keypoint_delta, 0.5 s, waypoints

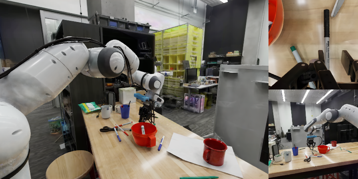R 44 388 814, -38 91 -18, -44 0 90, 34. Camera 432, 0 20 98, 100 1 0

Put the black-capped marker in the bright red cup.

R499537503511501493500500497
